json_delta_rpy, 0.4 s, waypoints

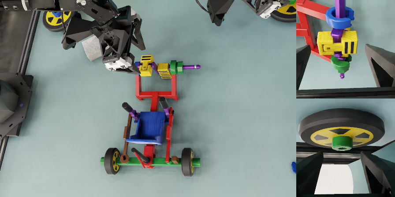R 280 -305 54, 21 -67 -71, 96 28 2, 46. L 92 22 107, -14 -25 -96, 99 0 -15, 67. Camera -244 -205 707, 34 29 -89, 10 -96 -27

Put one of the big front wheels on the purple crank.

{"right": {"position": {"x": 3.0, "y": -10.7, "z": -9.0}, "rotation": {"roll": 0.5, "pitch": 0.4, "yaw": -0.1}}, "left": {"position": {"x": -1.7, "y": -5.6, "z": -8.5}, "rotation": {"roll": -0.7, "pitch": 0.4, "yaw": 0.4}, "grip": 1.00}}
